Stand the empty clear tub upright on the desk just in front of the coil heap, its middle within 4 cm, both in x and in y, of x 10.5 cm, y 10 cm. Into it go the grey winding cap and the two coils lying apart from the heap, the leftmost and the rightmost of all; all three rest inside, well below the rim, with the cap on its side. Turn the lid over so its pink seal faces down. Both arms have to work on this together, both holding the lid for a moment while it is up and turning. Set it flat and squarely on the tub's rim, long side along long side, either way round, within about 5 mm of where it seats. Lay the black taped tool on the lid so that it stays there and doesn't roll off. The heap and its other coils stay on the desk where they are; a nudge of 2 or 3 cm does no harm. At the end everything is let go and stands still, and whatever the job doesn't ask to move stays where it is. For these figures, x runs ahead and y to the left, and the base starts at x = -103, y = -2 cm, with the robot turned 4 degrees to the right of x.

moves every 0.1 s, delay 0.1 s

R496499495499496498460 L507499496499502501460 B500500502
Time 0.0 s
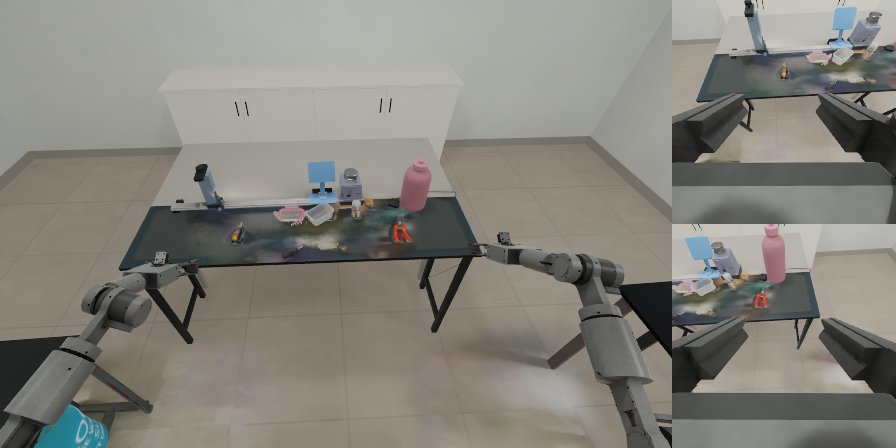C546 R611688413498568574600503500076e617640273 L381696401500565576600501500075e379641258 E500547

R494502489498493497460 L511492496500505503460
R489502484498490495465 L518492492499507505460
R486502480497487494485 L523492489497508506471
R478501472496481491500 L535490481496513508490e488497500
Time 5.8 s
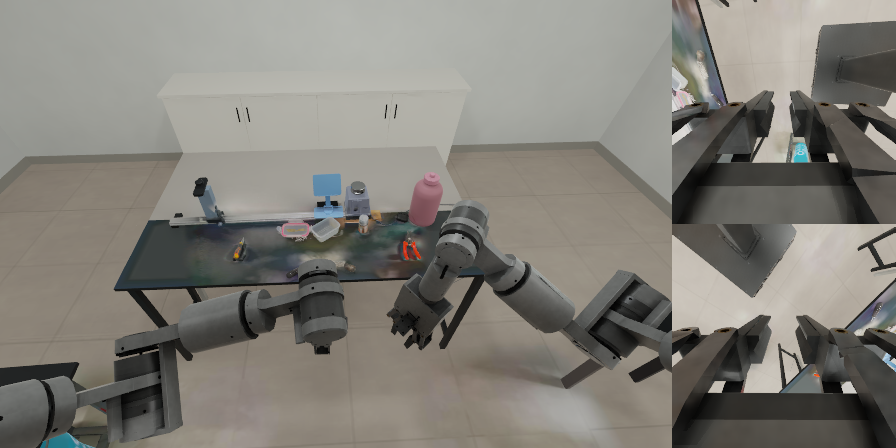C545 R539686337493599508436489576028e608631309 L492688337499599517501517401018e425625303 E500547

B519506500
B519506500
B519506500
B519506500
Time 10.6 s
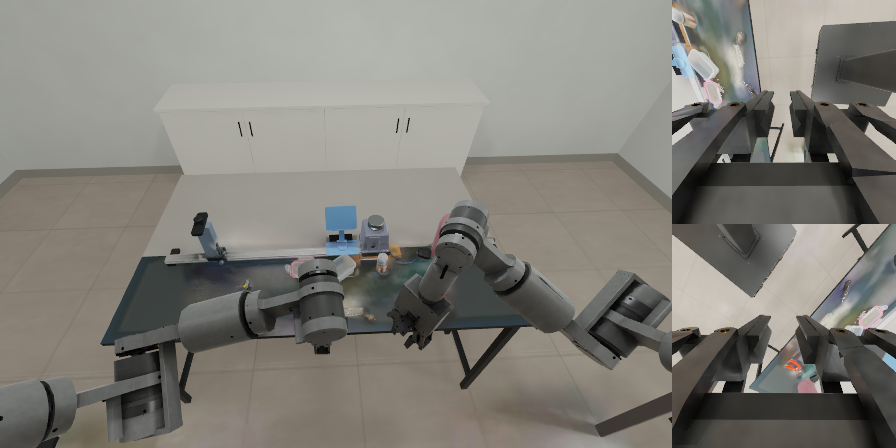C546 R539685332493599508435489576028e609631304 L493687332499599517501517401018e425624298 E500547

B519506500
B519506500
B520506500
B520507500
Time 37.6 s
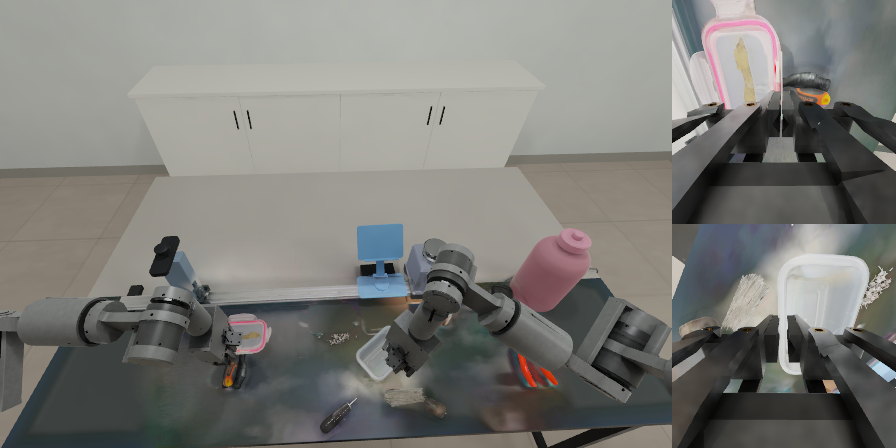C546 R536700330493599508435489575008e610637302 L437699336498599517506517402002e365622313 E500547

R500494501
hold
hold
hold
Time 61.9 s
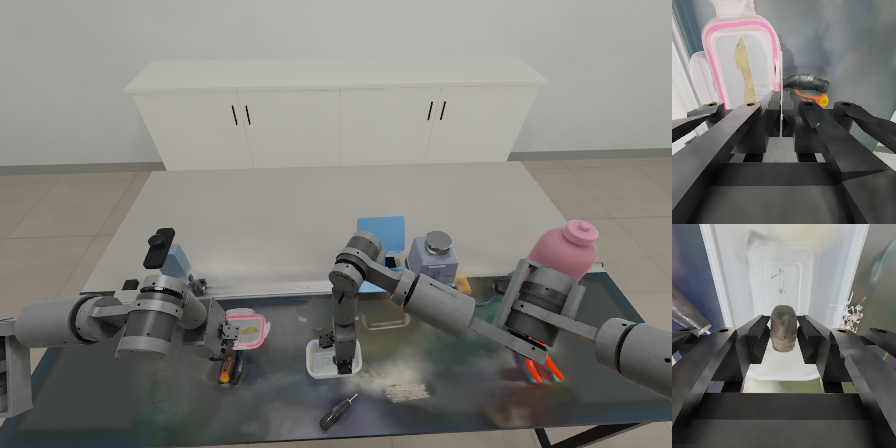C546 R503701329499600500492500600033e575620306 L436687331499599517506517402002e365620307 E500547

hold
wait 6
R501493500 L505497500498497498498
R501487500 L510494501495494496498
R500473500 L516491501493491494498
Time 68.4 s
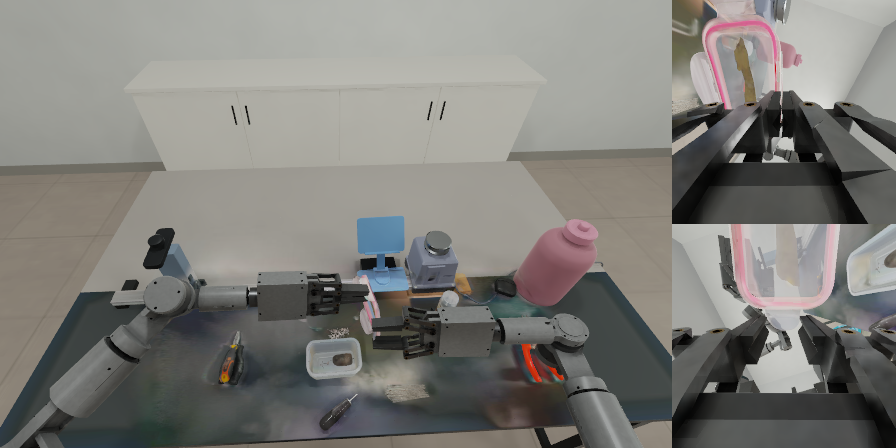C546 R517646321401513503512595471035e605640244 L515641340599509512505405530002e387640268 E500547

R497503499503500483490 L492503499501500484498
R497503500503500485490 L493502499501500485498e509501498
R498502500502500490490 L495501500500500489498e504500503
R499501500502500493490 L497500500500500493498
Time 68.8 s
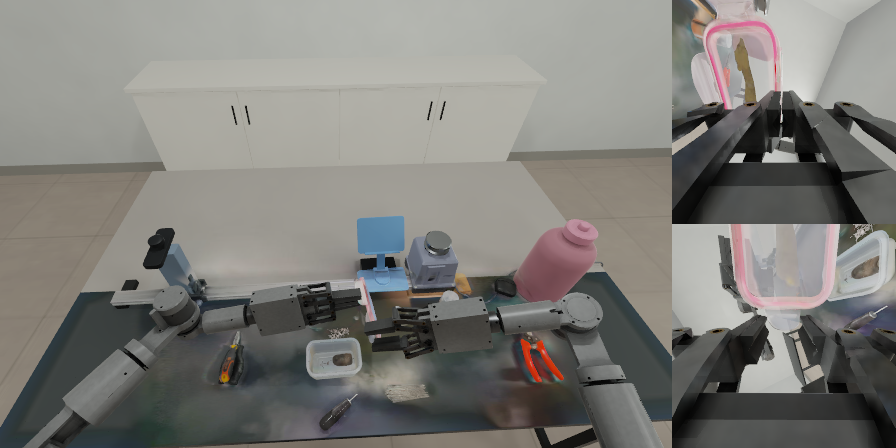C546 R515648320406535504533591474035e609641246 L512642339598487512484405527002e390641264 E500547

R499500500501499497490 L499501500500500497498
hold
hold
hold
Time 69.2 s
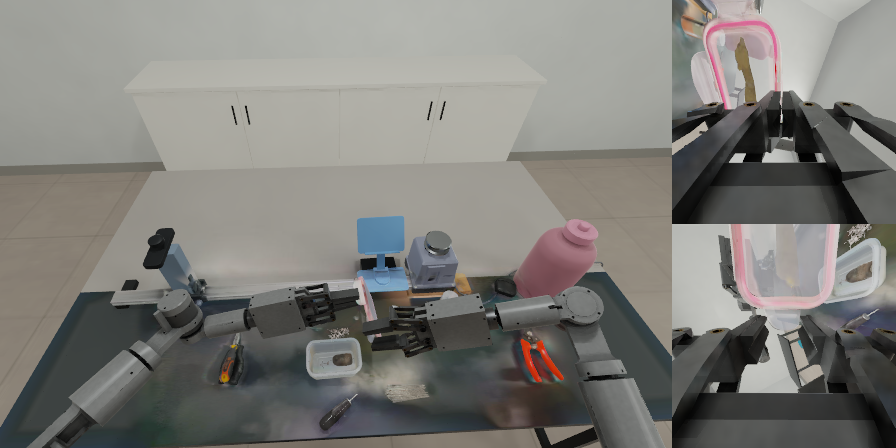C546 R515648320408539504537590476035e609641248 L511642339598482512480406527002e391641264 E500547

hold
L499500500500500500520
L499499501500500500520
L500499500500500500518
L500500500500500500506
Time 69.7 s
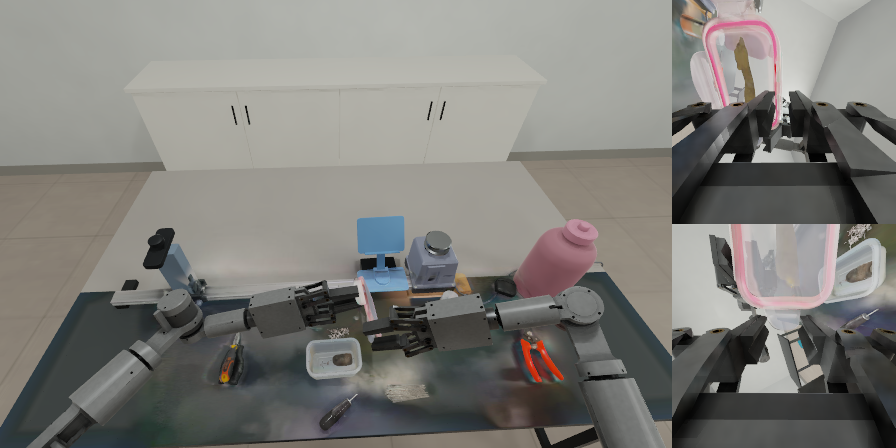C546 R515648320408539504537590476035e610641248 L511642339598482512479406527020e391641264 E500547

hold
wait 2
L494501499
L488502499
L475504497
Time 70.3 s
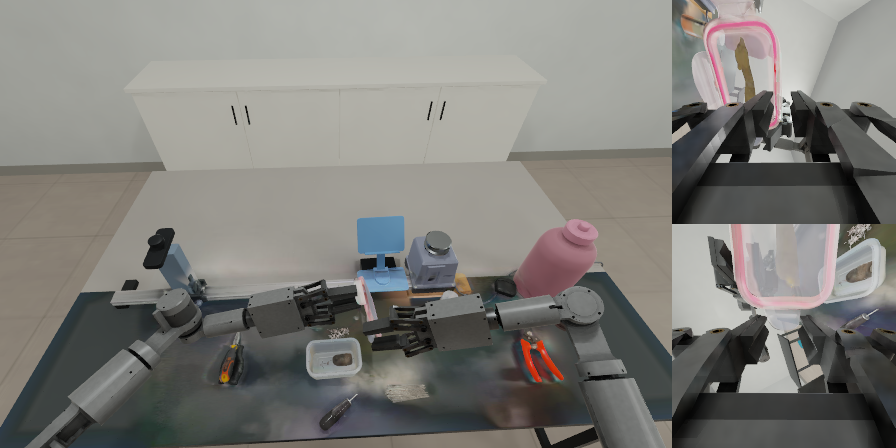C546 R515648320408539504537590476035e610641248 L509643339598482511480406527020e388641264 E500547

L463505495
R500501500503497498490 L451503494e463497488
R500504501505494497490 L443499493e459495486
R501508502510488495490 L439498492
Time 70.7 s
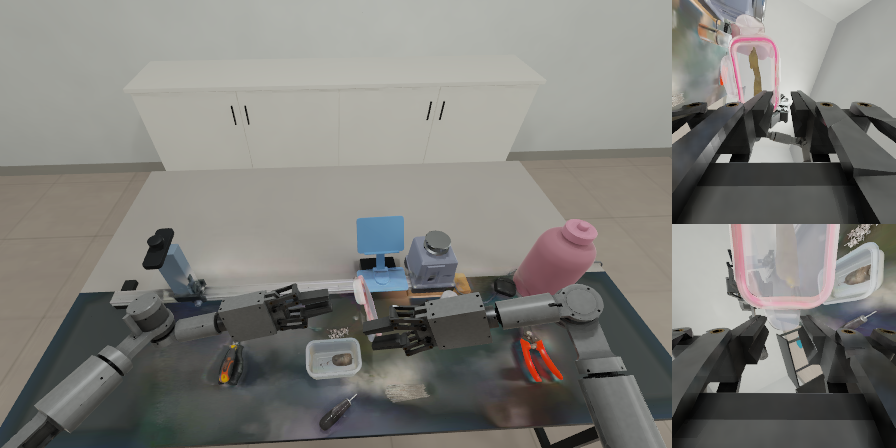C546 R515648320409540502539590479035e610641251 L493643337598482511479406527020e379640261 E500547

R501511503514483493490 L440497491
R501514505516479490490 L448498493
R501516506518477489490 L456498494
R502517507520476489490 L470498496
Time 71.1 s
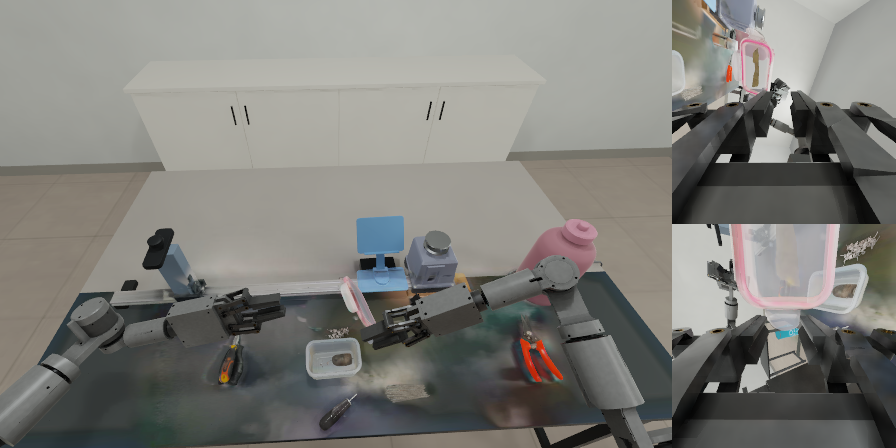C546 R516655321417554487552584516035e614640270 L468642334598482512479406527020e364638255 E500547

R502517506519476489490 L481499497
R502516506519476489490 L491499498e500500496
R502516506519476489490 L497500499e503501497
R502516506519476489490
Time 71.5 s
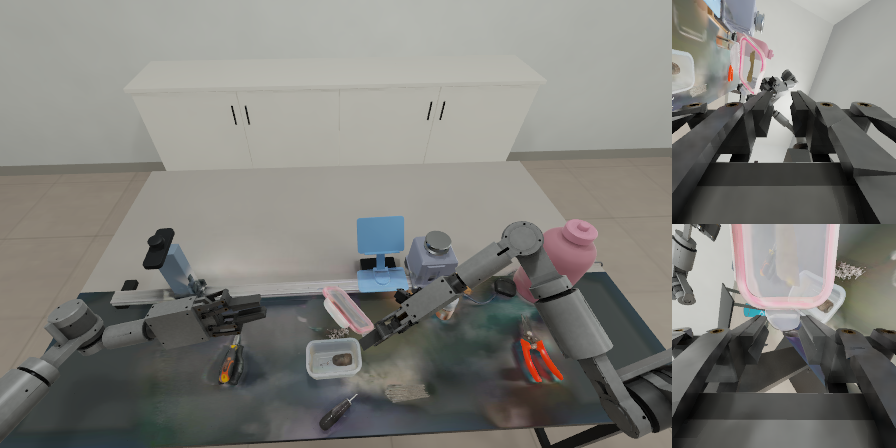C546 R516662323431569478552568552035e614636287 L462642334598482512479406527020e361637253 E500547

R502516506519476489490
R502516507519477489490
R501516507519476490490
R501516507519476490490
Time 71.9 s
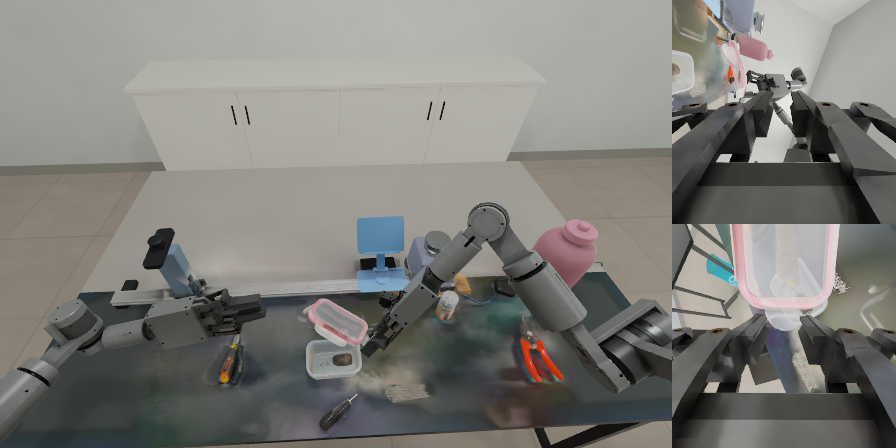C546 R517669325452585480535540584035e610630301 L462642334598482512479406527020e361637253 E500547

R502516507519477489490
R502516506519477489490
R501516506519477490490
R500523505513483493490
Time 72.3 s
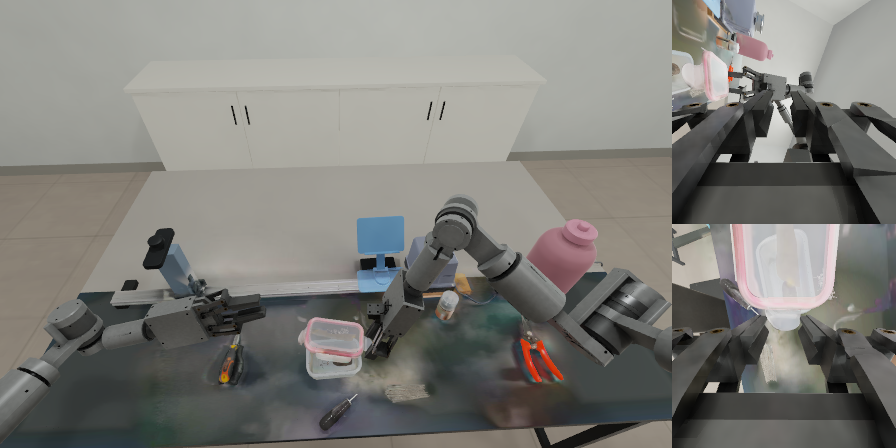C546 R519677328472596492507511599035e606626308 L462642334598482512479406527020e361637253 E500547

R500530503508489495490
R501526501504495497490
R500520500
R500510500
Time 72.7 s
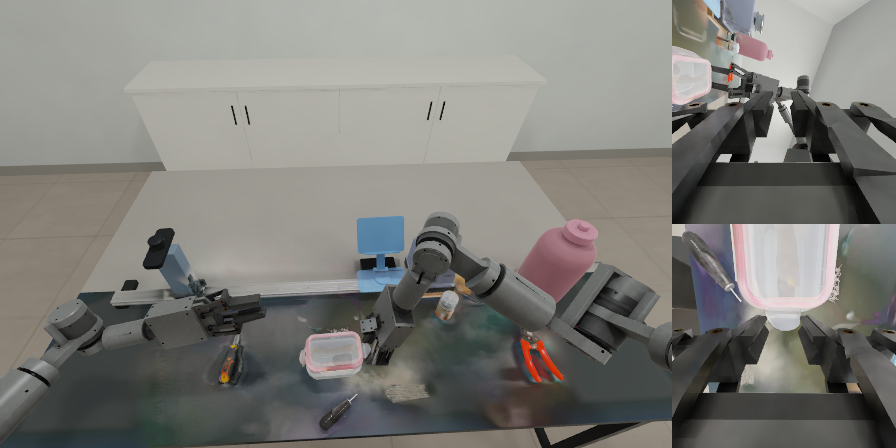C546 R519688329478598499493499600035e605626308 L462642334598482512479406527020e361637253 E500547

R500502499
hold
hold
R499504500500501500490
R498508500500502500490
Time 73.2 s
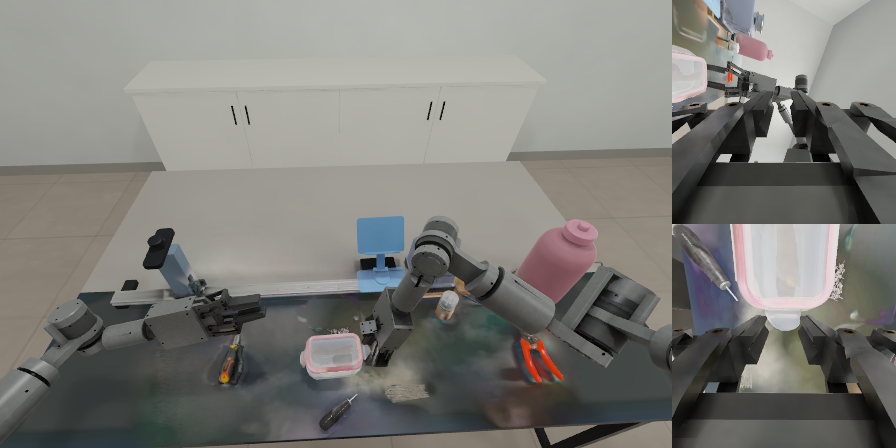C546 R518689329478598499493499600035e605627307 L462642334598482512479406527020e361637253 E500547

R499510499
R500510500
R500508500
R500506500
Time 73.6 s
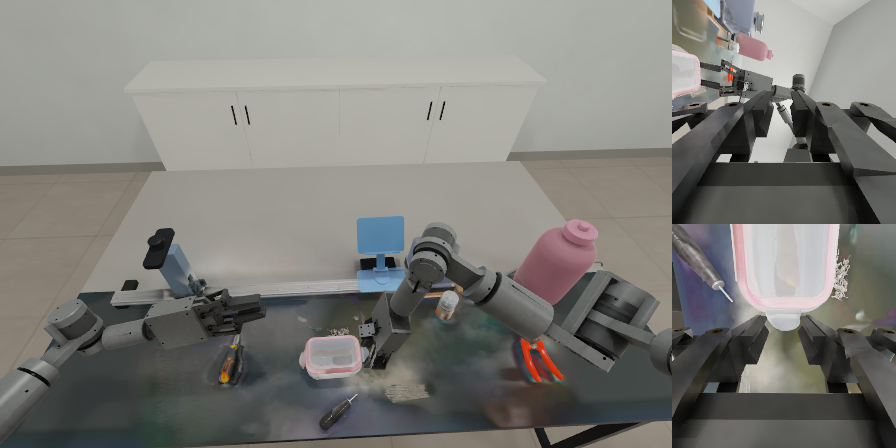C546 R518693329478598500495499600035e605628306 L462642334598482512479406527020e361637253 E500547

R500503499
hold
hold
hold
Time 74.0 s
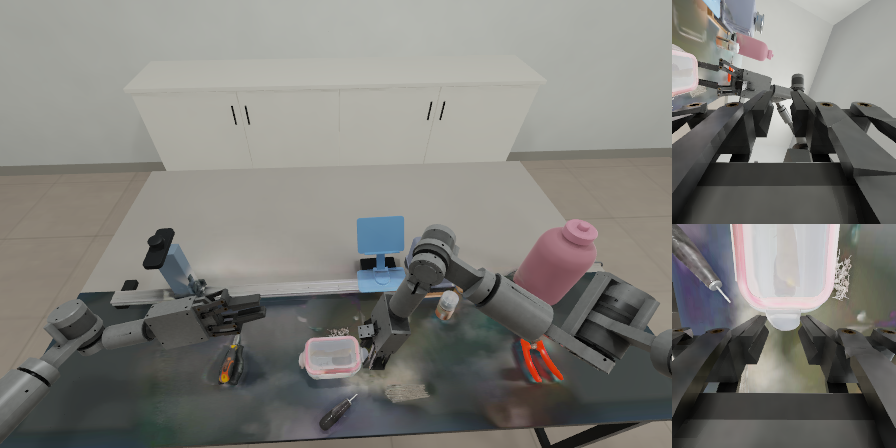C546 R518694329478598500494499600035e605628306 L462642334598482512479406527020e361637253 E500547

R500500500500500500514
R500500500500500500514
R501500500500500500513
R500500500500500500506
hold
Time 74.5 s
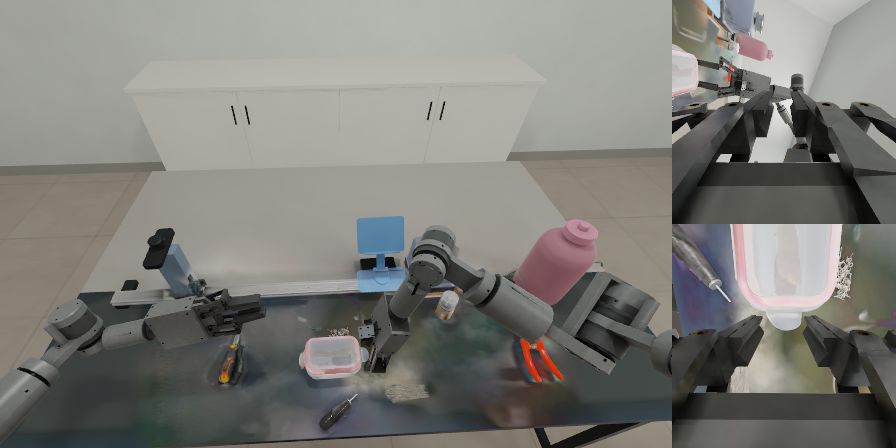C546 R518694329478598499495499600046e605628306 L462642334598482512479406527020e361637253 E500547

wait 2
R501492500
R501485500
R501478498501499500496
R500472496501498500500
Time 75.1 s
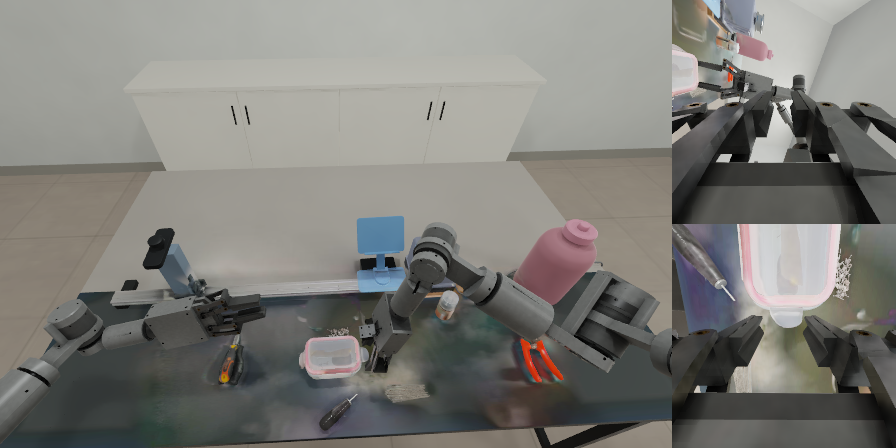C546 R518691328479598499494499600046e605627307 L462642334598482512479406527020e361637253 E500547

R493480487501492498500
R486491480501487496500
R478495470502482494500
R475496465503478493500
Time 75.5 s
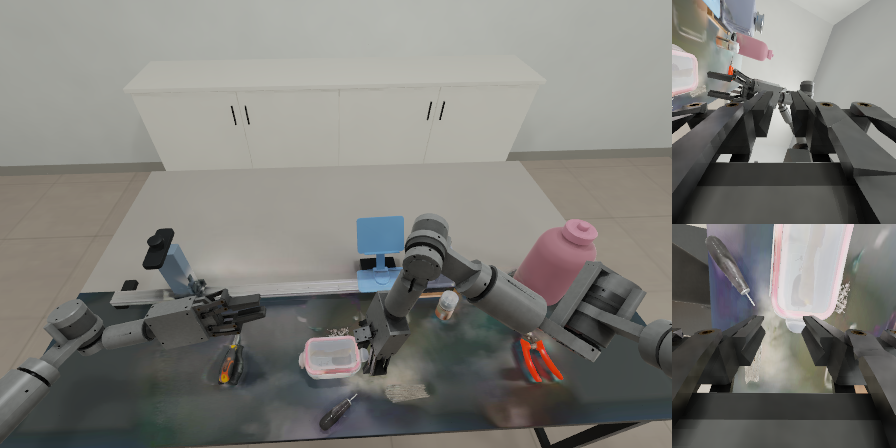C546 R515684322483598499480498598042e598625309 L462642334598482512479406527020e361637253 E500547

R472496462503477493500
R473497462503477493500
R476498465502479494500
R478499469502482494500
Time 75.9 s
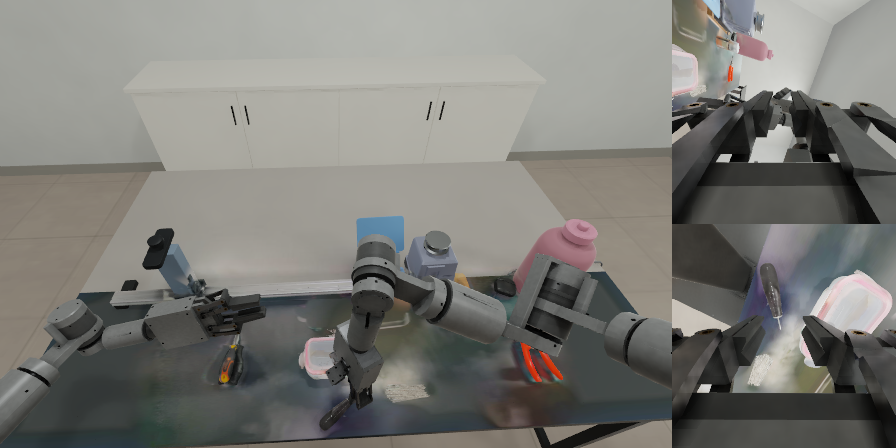C546 R504683306493600498449498586042e581621309 L462642334598482512479406527020e361637253 E500547

R485510479502488496500
R490520487501493498500e489505485
R496522495500497499500e498508486
R499518497
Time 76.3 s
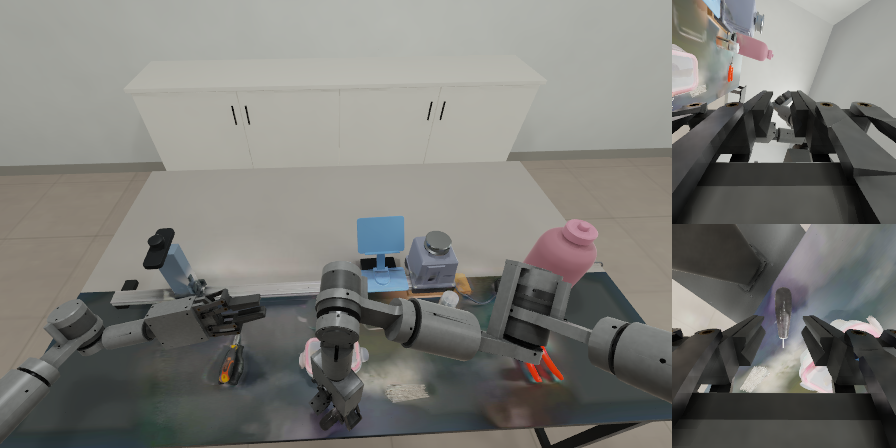C546 R498689298499600500435499576042e572620305 L462642334598482512479406527020e361637253 E500547

R500509499
R500502499
hold
hold
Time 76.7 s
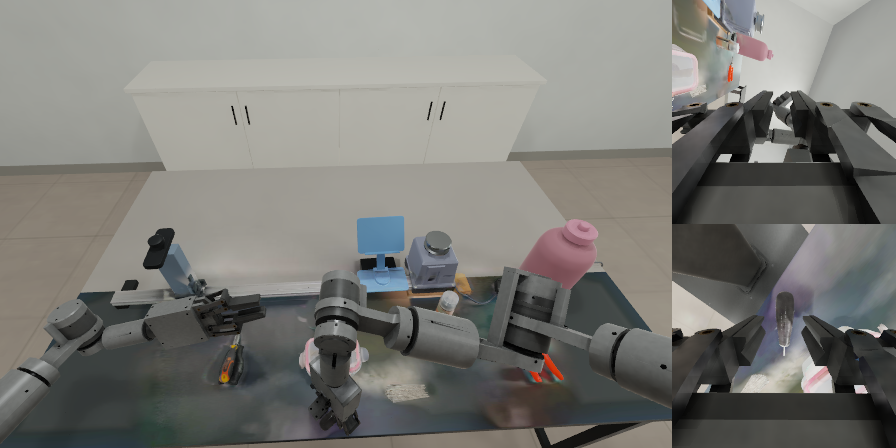C546 R498692298499600500435499576042e572621303 L462642334598482512479406527020e361637253 E500547

R499506501
R498512502500501500500
R498518501
R499522501
R500518500
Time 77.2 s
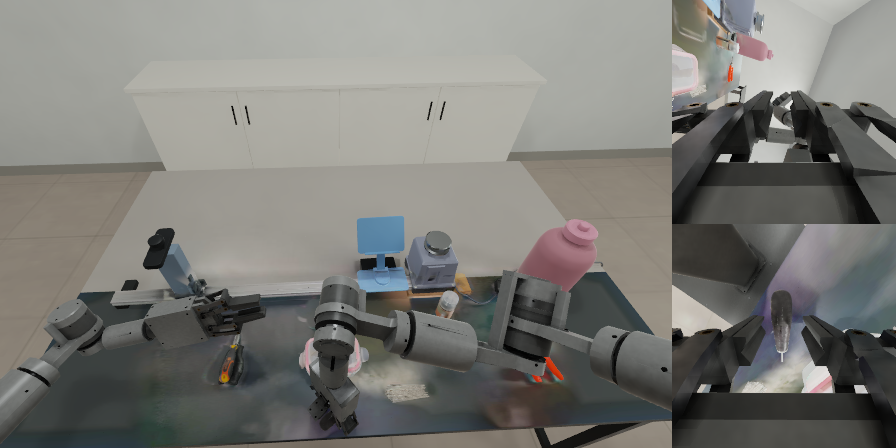C546 R498698299499600500436499577042e572622302 L462642334598482512479406527020e361637253 E500547

R500513499
R500507500500501500495e500504493
R500502500500501500495e499503494
R500500499500500500491
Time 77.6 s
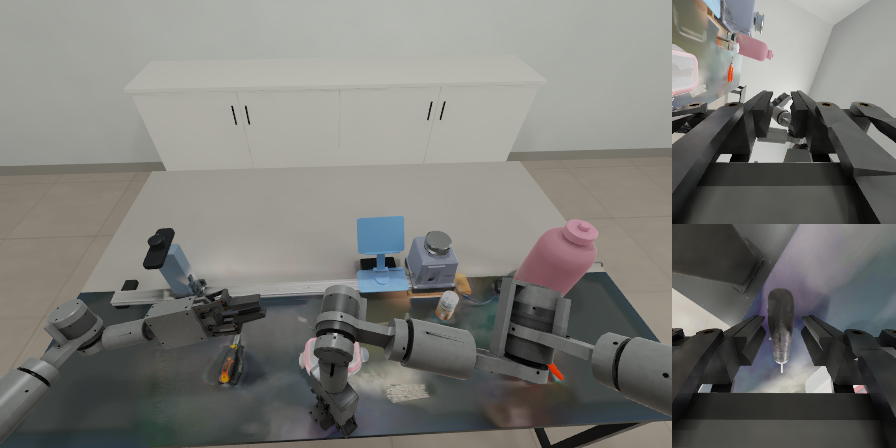C546 R498702299499600500436499577037e573624300 L462642334598482512479406527020e361637253 E500547

R500499499500500500491
R500499500500500500491
R500500500500500500491
R500500500500500500491
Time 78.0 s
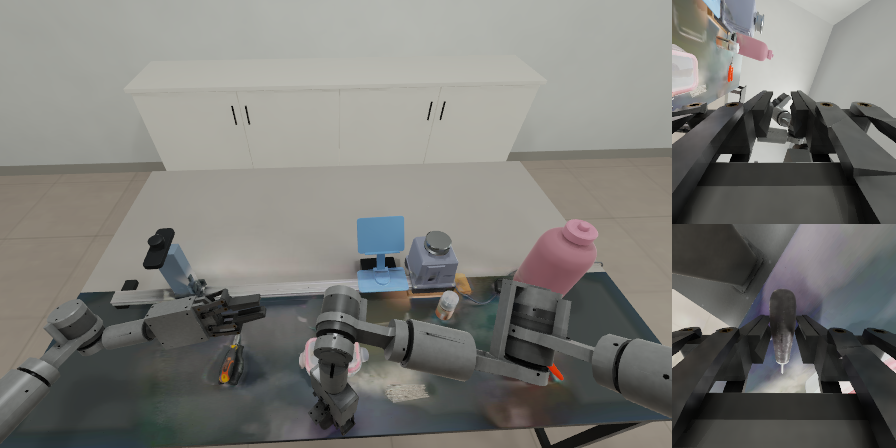C546 R498703299499600500436499577026e573624299 L462642334598482512479406527020e361637253 E500547

R500500500500500500491
R500500500500500500495
R500499500500500500495
R500494500500500500495
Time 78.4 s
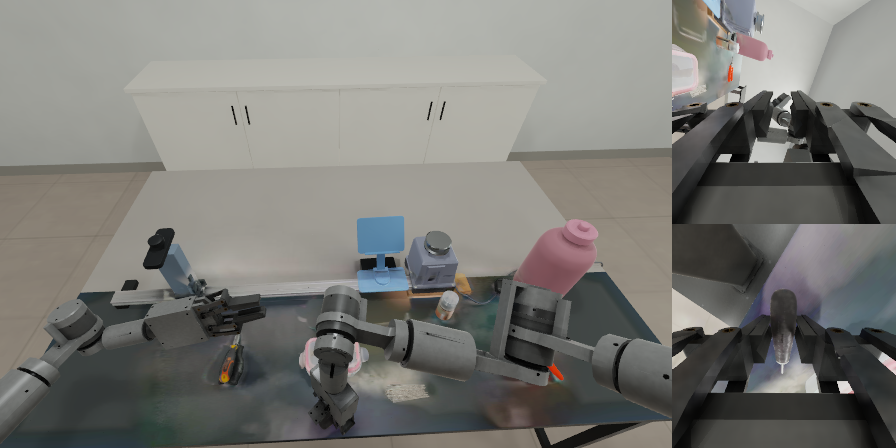C546 R498703299499600500436499577025e573624300 L462642334598482512479406527020e361637253 E500547

R500490500500500500506
R499478500
R499469500
R499466501
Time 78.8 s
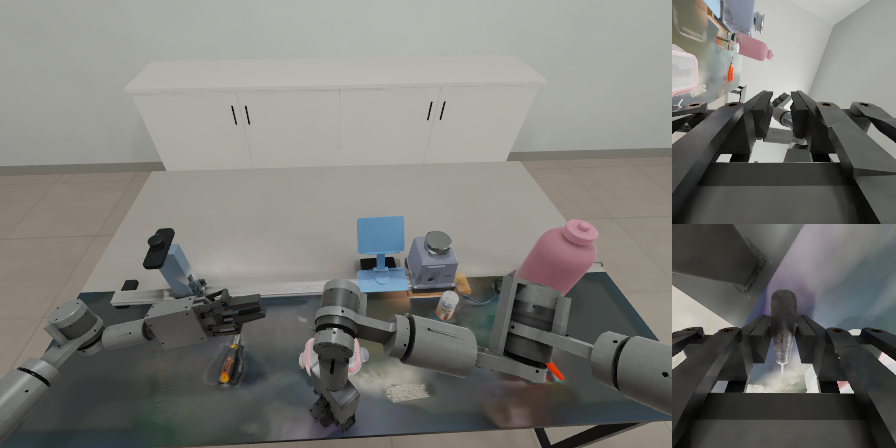C546 R498695299500600500437500577025e572623301 L462642334598482512479406527020e361637253 E500547

R500465500
R500474500
R499484500
R500493500
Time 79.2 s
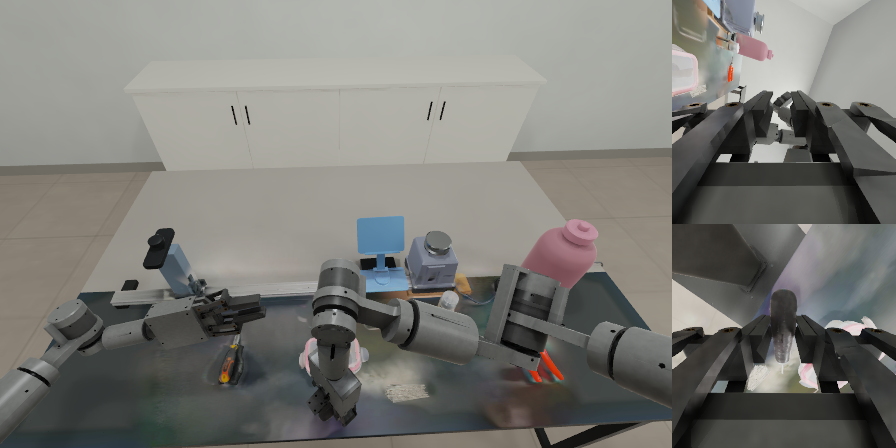C546 R498685299499600500437499577025e570620304 L462642334598482512479406527020e361637253 E500547

R500497500
hold
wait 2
R499500506500503500500
R499500511500505500500
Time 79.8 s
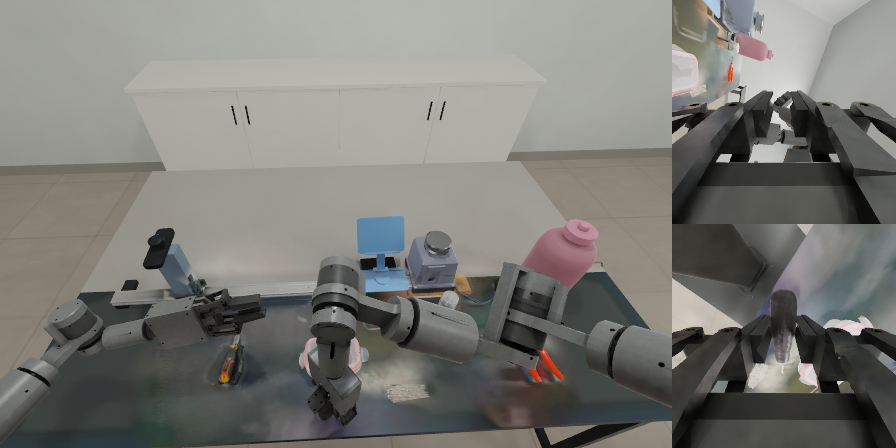C546 R498683299499600500437499578025e569619304 L462642334598482512479406527020e361637253 E500547

R498499522500510500500
R497499531500515500500
R497500541500519500500
R497500547500521500500
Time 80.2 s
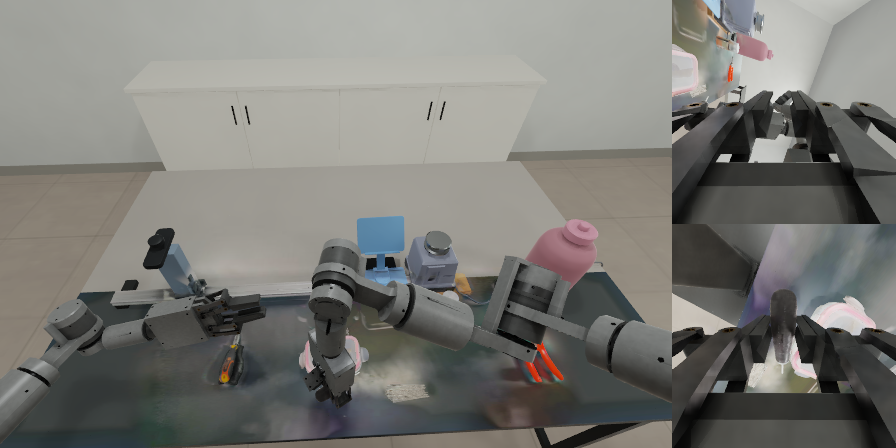C546 R497683309499600500451500587025e569617306 L462642334598482512479406527020e361637253 E500547

R497500543500519500500
R498500536500516500500
R499506522501510500500
R499512511501505500500
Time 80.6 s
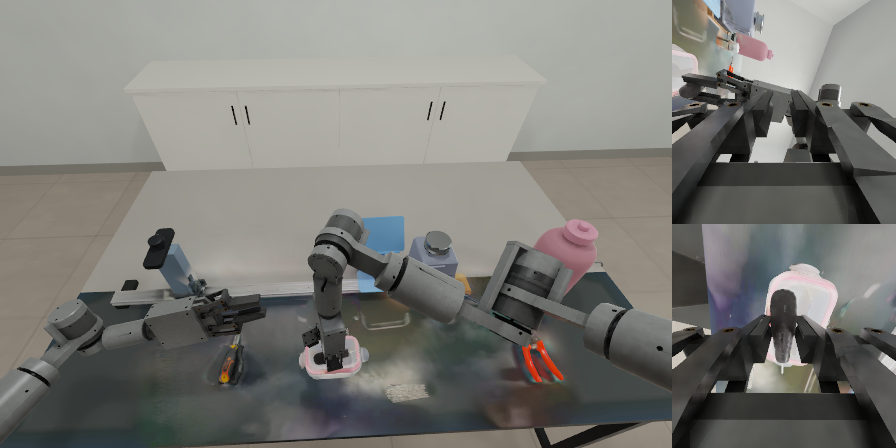C546 R496684327499600501477499597025e568614310 L462642334598482512479406527020e361637253 E500547

R500512504
R500509501
R500505500500500500518e498503494
R500501500500500500518e498502495
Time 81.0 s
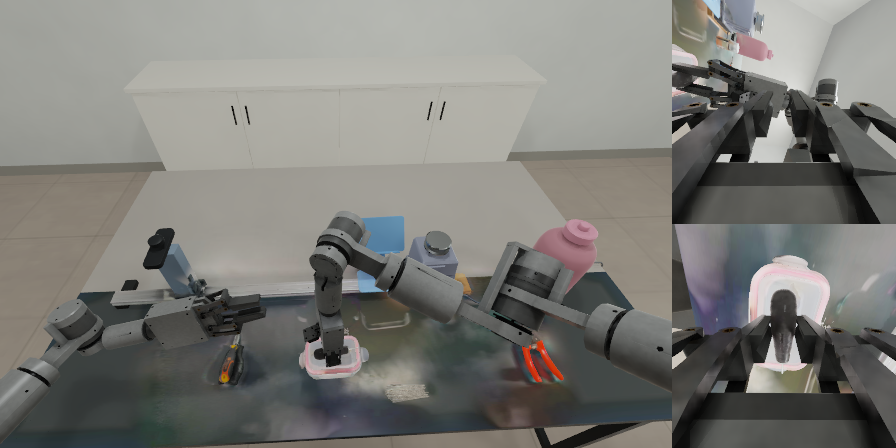C546 R496688328499600501479499598026e568614310 L462642334598482512479406527020e361637253 E500547

R500500499499500500514
hold
hold
hold
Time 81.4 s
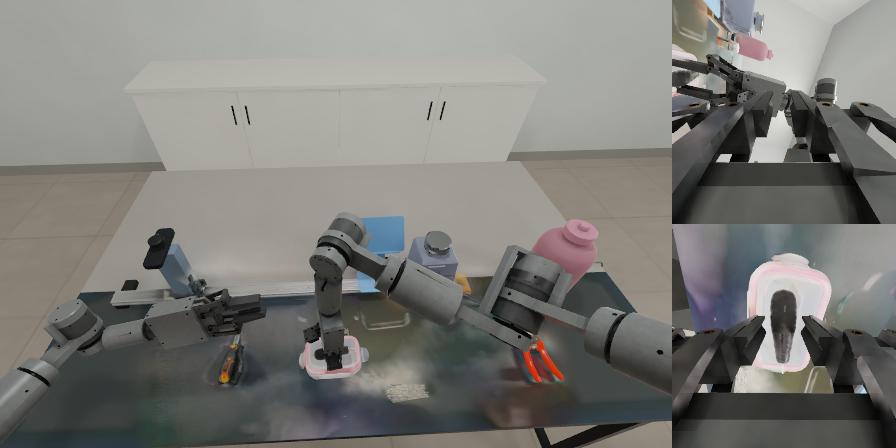C546 R496688328499600501479499598041e567615309 L462642334598482512479406527020e361637253 E500547

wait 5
R500493501
R500487501
R503477500
R507469500
R521473501
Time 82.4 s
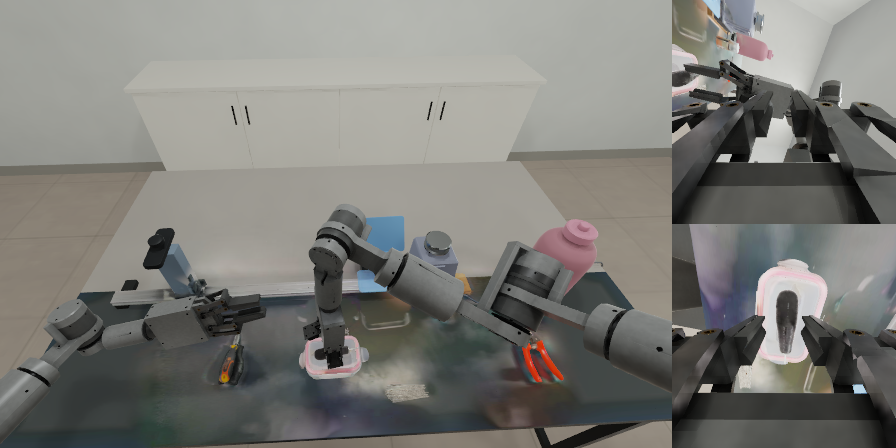C546 R497682327499600500478500598041e568614310 L462642334598482512479406527020e361637253 E500547

R535480502
R549485503
R556485503e541516502
R552488502e536514499
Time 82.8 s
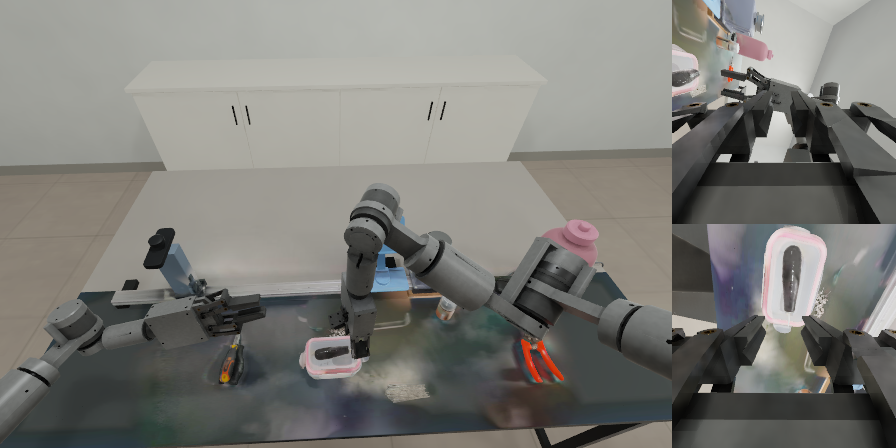C546 R515672328499600500478500597041e580616314 L462642334598482512479406527020e361637253 E500547

R544490501
R530493501
R519496501
R509498501
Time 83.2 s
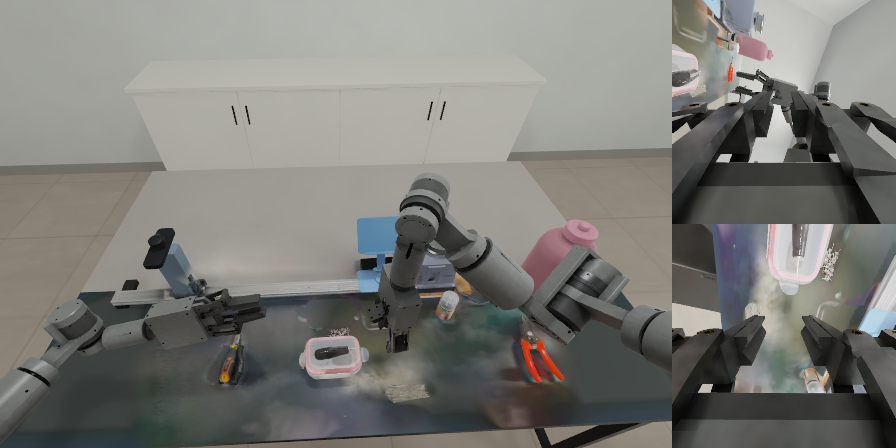C546 R529669329499600501479499598041e590620314 L462642334598482512479406527020e361637253 E500547

R503499500
hold
hold
hold
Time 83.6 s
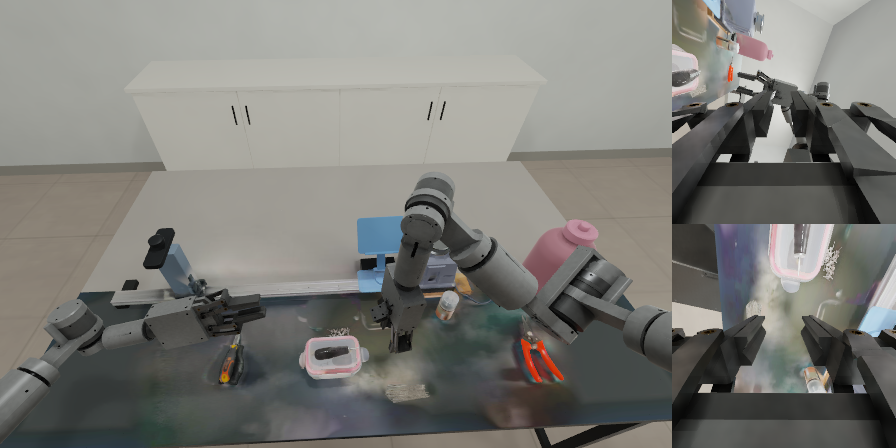C546 R529668329499600500479499598041e591620314 L462642334598482512479406527020e361637253 E500547

hold
hold
hold
hold
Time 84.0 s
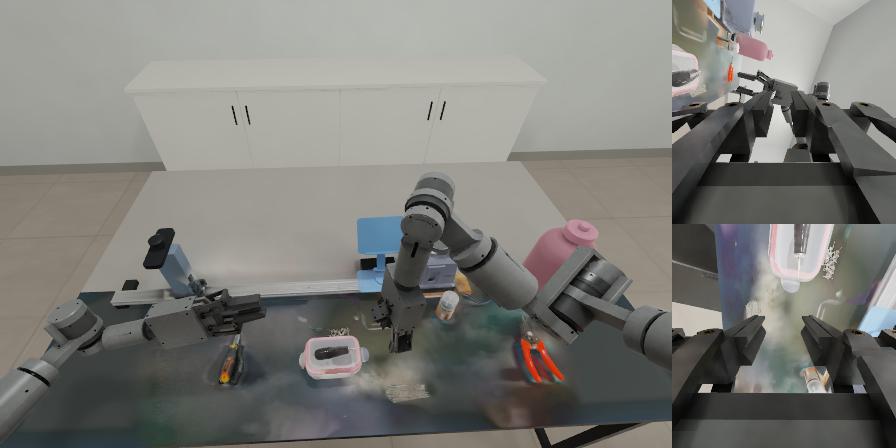C546 R529668329499600500479499598041e591620314 L462642334598482512479406527020e361637253 E500547

hold
hold
hold
hold
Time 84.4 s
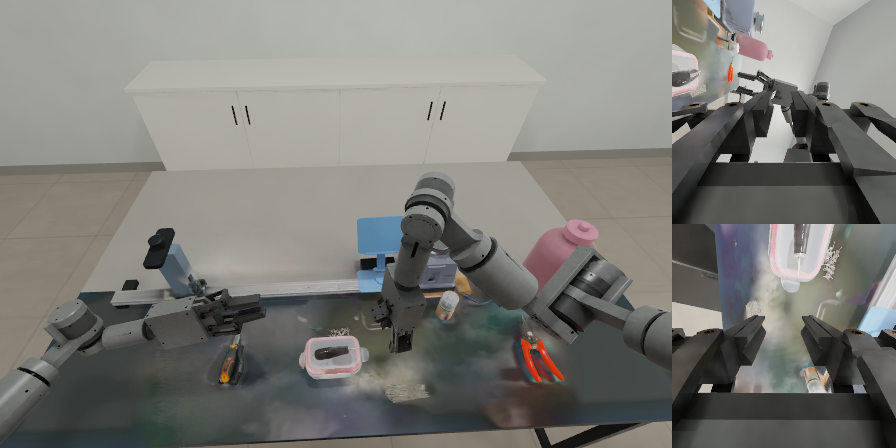C546 R529668329499600500479499598041e591620314 L462642334598482512479406527020e361637253 E500547

hold
hold
hold
hold
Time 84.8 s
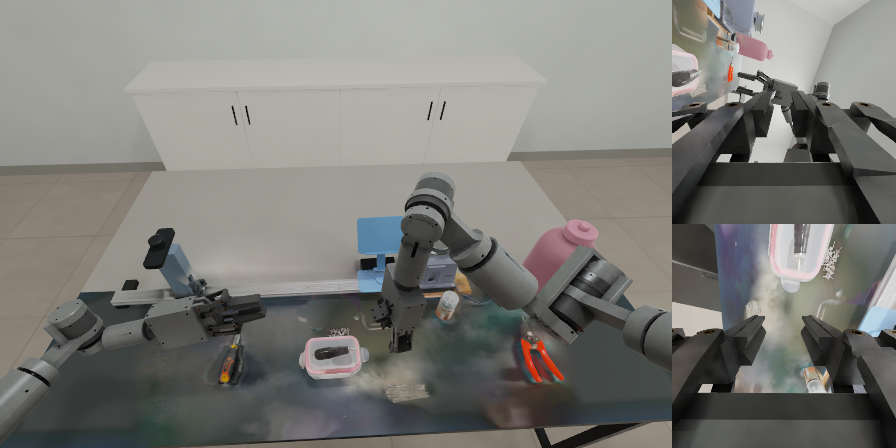C546 R529668329499600500479499598041e591620314 L462642334598482512479406527020e361637253 E500547

done
